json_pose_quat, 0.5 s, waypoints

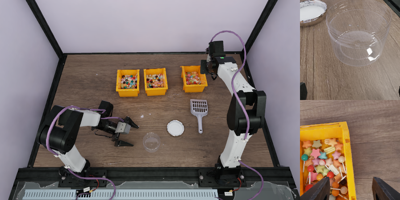R 505 -287 149, 59 -6 -81, -7 -100 2, 41. L 184 89 39, -20 -88 -44, -97 24 -3, 87. Camera -169 5 945, 52 0 -85, 0 -100 -1
{"right": {"position": [0.505, -0.287, 0.149], "rotation": [0.023, 0.950, -0.031, 0.311], "gripper": 0.041}, "left": {"position": [0.184, 0.089, 0.039], "rotation": [0.410, 0.516, -0.671, 0.338], "gripper": 0.087}}

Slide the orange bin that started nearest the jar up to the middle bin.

{"right": {"position": [0.513, -0.293, 0.117], "rotation": [0.002, 0.955, 0.006, 0.298], "gripper": 0.044}, "left": {"position": [0.176, 0.090, 0.042], "rotation": [0.427, 0.518, -0.661, 0.334], "gripper": 0.088}}
